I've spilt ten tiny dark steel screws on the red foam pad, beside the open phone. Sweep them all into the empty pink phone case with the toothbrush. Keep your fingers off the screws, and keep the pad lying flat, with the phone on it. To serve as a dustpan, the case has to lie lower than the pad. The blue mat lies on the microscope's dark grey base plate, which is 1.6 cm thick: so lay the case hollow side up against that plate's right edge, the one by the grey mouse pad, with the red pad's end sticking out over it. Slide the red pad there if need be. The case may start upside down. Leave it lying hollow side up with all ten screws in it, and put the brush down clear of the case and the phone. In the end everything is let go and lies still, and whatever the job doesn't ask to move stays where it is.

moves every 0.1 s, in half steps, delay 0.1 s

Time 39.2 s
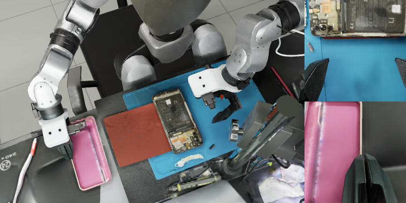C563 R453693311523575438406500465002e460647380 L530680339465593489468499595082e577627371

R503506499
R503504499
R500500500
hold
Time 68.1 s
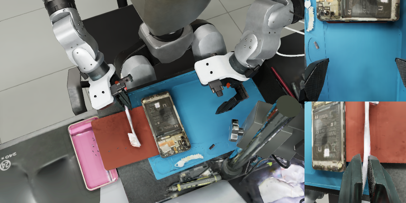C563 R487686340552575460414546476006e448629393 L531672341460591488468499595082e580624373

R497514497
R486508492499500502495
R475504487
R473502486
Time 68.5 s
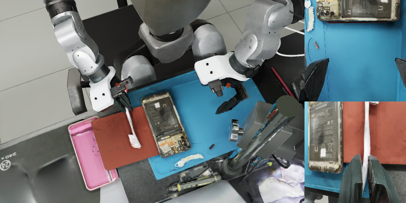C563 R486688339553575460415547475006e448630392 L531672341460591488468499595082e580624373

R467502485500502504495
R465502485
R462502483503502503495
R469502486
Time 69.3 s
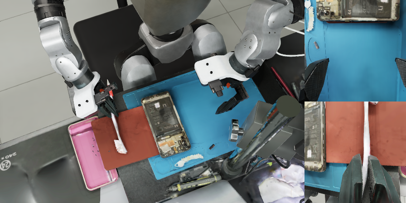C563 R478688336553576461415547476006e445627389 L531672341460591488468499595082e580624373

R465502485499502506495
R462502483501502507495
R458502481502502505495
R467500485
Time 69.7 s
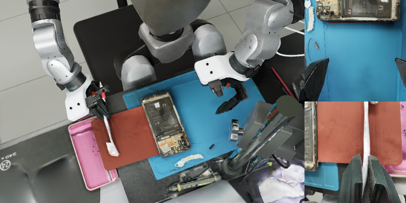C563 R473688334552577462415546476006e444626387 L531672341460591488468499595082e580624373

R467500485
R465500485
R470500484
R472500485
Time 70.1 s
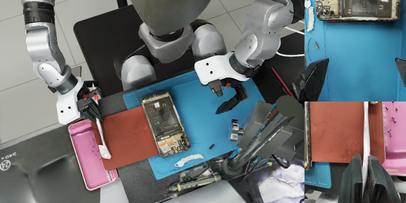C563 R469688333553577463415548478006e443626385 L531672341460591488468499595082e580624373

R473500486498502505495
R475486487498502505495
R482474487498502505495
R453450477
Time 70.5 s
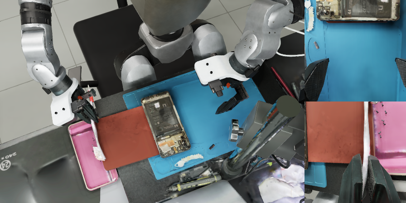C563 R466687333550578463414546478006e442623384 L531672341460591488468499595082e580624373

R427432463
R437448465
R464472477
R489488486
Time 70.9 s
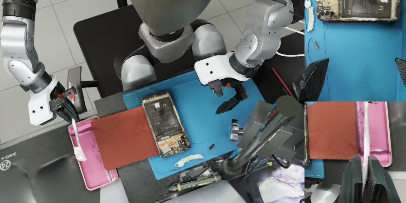C563 R457680329551578463414545478006e440618382 L531672341460591488468499595082e580624373

R491492490
R493494490
R493494490
R494496493
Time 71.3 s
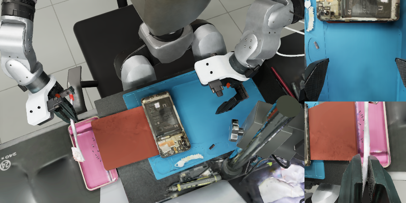C563 R457679329550578462414545478006e440618381 L531672341460591488468499595082e580624373

R496498494
R499498497
hold
hold
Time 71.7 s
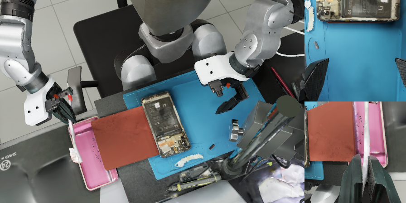C563 R456679328550578462413545478006e440618381 L531672341460591488468499595082e580624373

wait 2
R490510487497500507495e501506492
R465532456490502526495e502522475
R430554421483506549495e508538453
R406558401480508565495e512542439
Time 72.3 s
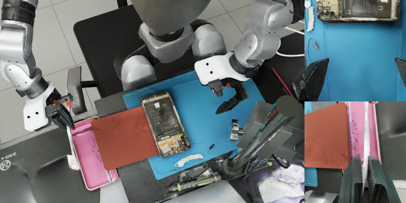C563 R453682320541580456409533477006e441621377 L531672341460591488468499595082e580624373

R403546404481508568495e516536439
R423528433487506553495e513522456
R454514471495504531495e505510478
R476506494498502514495
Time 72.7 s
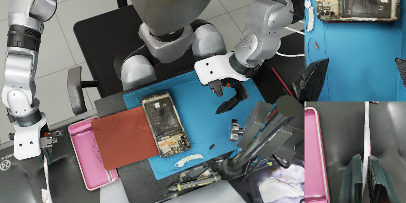C563 R441688307514584447402503479006e443627369 L531672341460591488468499595082e580624373

R491500496499500506495
R495500496
R496500498
R496500498
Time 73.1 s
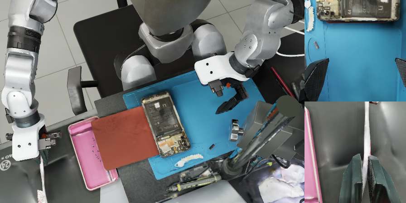C563 R440688307512584447402502480006e443627369 L531672341460591488468499595082e580624373

hold
hold
R499506497
R498512499
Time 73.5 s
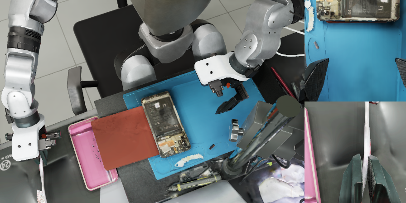C563 R440688307512584447402501479006e443627368 L531672341460591488468499595082e580624373

R498520499
R499526502
R501524503
R501522503
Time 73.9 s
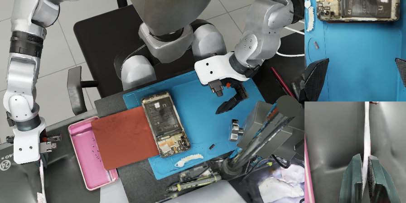C563 R439692306511584447402500480006e444629367 L531672341460591488468499595082e580624373

R501514503
R501508503500498500495
R501504503500498500525
R504502502500498500525
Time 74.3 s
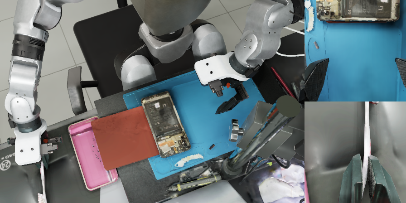C563 R439693306511584447402499479012e445630367 L531672341460591488468499595082e580624373

R504502502501498498518
R504502502
hold
hold
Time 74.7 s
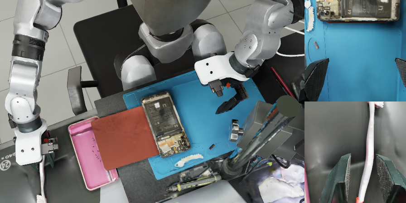C563 R439694307511584447402500478029e445630367 L531672341460591488468499595082e580624373

hold
R500492500
R500482500
R501462503
R501448503
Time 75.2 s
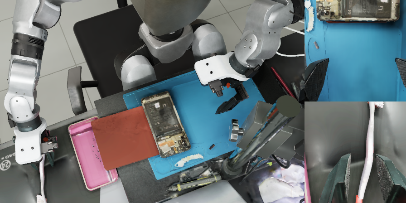C563 R439691307512584448403500478030e444628368 L531672341460591488468499595082e580624373

R501432507
R500420509
R500426509
R504434502
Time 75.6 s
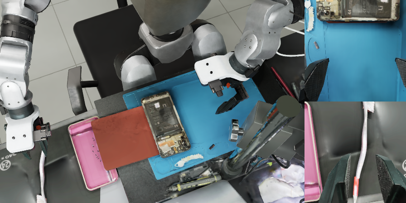C563 R438680310511585448403499478030e441621372 L531672341460591488468499595082e580624373

R503460497
R503478497
R502492496
R498496499
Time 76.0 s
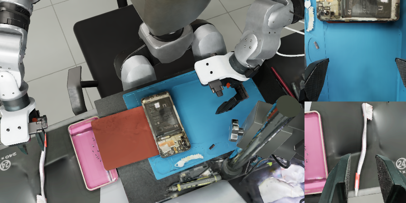C563 R438675310512584447403500477030e440618373 L531672341460591488468499595082e580624373

R497496501
R497496501
hold
hold
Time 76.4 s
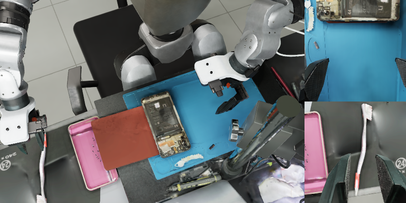C563 R438675310512584447402500478030e440618374 L531672341460591488468499595082e580624373

hold
hold
hold
hold
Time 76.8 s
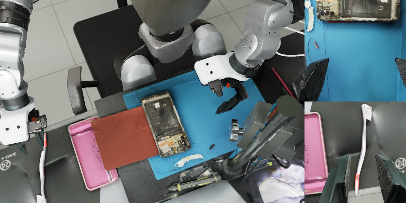C563 R438675310512584447402500478030e440618374 L531672341460591488468499595082e580624373

hold
hold
hold
hold
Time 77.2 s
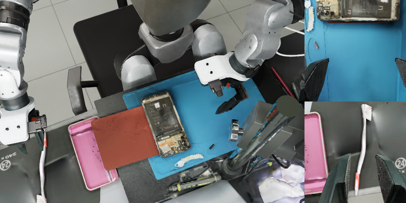C563 R438675310512584447402500478030e440618374 L531672341460591488468499595082e580624373

hold
hold
hold
hold
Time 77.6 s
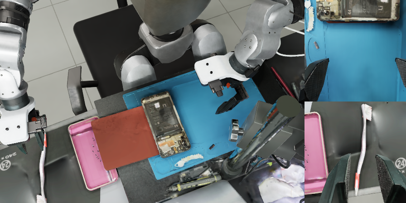C563 R438675310512584447402500478030e440618374 L531672341460591488468499595082e580624373

done
